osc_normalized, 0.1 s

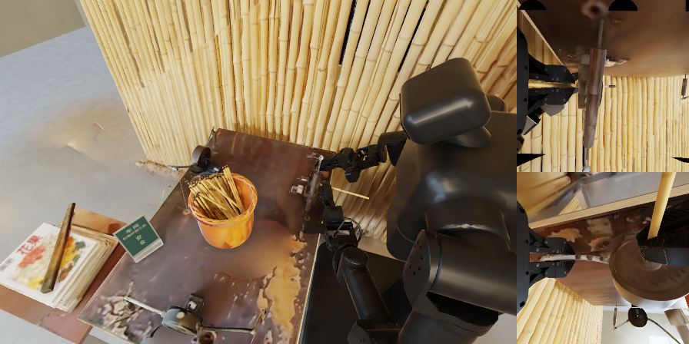R 253 -396 26, 74 -18 -65, 64 -10 76, 10. L 209 -244 64, 32 -95 0, -1 0 100, 8. Camera 251 476 840, 22 -66 -72, -95 -32 0

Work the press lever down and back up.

[0.000, -0.008, 0.054, -0.090, 0.011, -0.003, 0.93, 0.000, 0.000, 0.000, 0.000, 0.000, 0.000, 1.00]
